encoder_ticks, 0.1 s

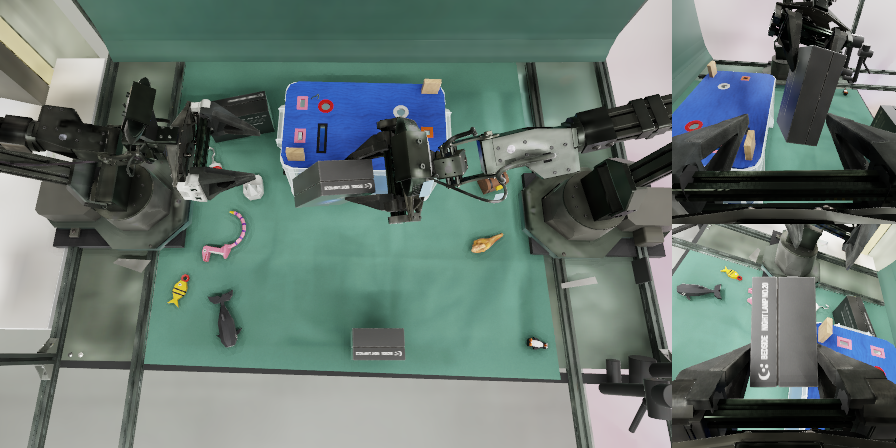R joints 9 -9 24 -31 16 18, -41 17 271, 1 88 -47, 96 13 26, 51. L joints 0 -53 68 -1 -11 -4, -3 178 289, 2 -100 -7, -100 -2 8, 74. Camera -302 24 873, 30 2 -95, 2 -100 -1
2156,1940,2318,1691,2228,2252,51,2045,1445,2821,2039,1927,2005,74

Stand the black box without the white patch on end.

2175,1967,2314,1720,2248,2290,8,2045,1445,2821,2039,1927,2005,74
